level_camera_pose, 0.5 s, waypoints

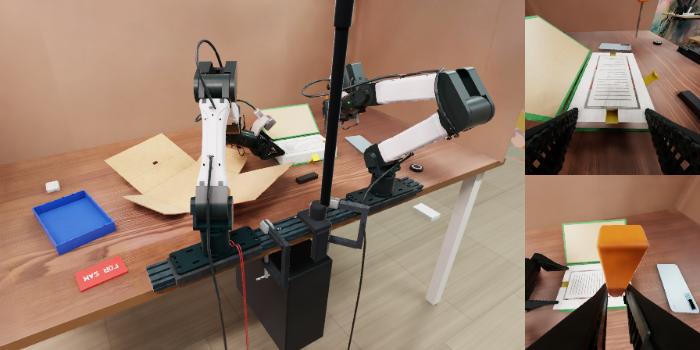R 212 408 1110, -28 53 80, 95 4 30, 19. L 43 516 1105, 86 40 33, 36 0 -93, 88. Camera 565, 0 49 87, 100 0 0
R553602527472553580595504530019 L511629526586540533536500407088

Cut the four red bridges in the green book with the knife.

R553611526470551580594499535000 L510636524583546532539494408088
